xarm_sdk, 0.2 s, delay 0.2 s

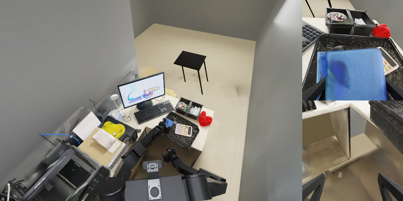R 376 -129 37, 77 40 -50, 47 -88 1, 79. L 579 -180 154, 56 -72 -41, -73 -66 18, 70. Camera -113 0 1316, 66 -3 -75, -8 -100 -3
right.set_servo_cartesian([376.0, -128.8, 37.5, 179.1, -60.1, 28.6])
right.set_gripper_position(671)
left.set_servo_cartesian([578.8, -179.9, 153.6, 156.8, -63.3, -26.6])
left.set_gripper_position(598)

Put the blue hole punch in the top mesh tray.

right.set_servo_cartesian([376.3, -128.9, 37.7, 179.0, -60.1, 28.6])
right.set_gripper_position(680)
left.set_servo_cartesian([583.1, -169.6, 96.2, 150.2, -48.1, -18.4])
left.set_gripper_position(257)
